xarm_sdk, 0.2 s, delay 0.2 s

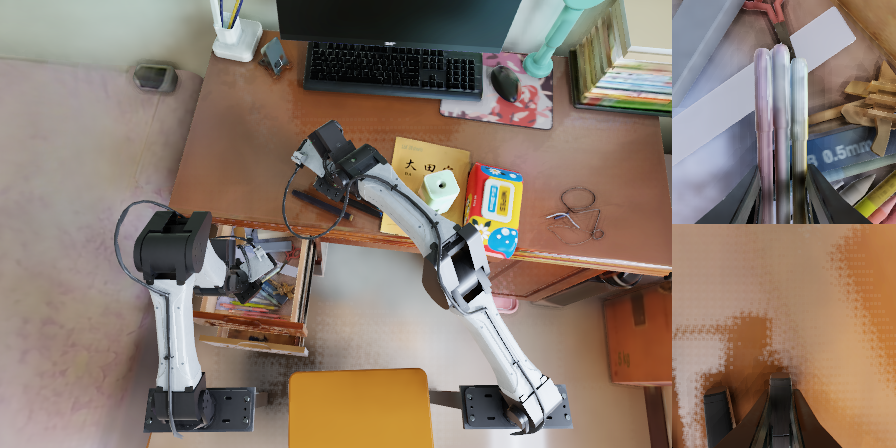R 496 55 19, 38 21 -90, 82 -52 22, 13. L 309 257 -220, 24 -29 -93, -78 -62 -1, 29. Camera 42 46 921, 35 -1 -94, -1 -100 0
right.set_servo_cartesian([496.2, 54.5, 18.9, 166.0, -22.0, 63.0])
right.set_gripper_position(117)
left.set_servo_cartesian([309.0, 256.7, -219.9, -179.5, -22.1, -51.8])
left.set_gripper_position(249)

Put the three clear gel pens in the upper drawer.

right.set_servo_cartesian([496.2, 54.5, 18.9, 166.0, -22.1, 63.0])
right.set_gripper_position(0)
left.set_servo_cartesian([305.9, 256.7, -219.9, -179.9, -21.9, -51.8])
left.set_gripper_position(0)
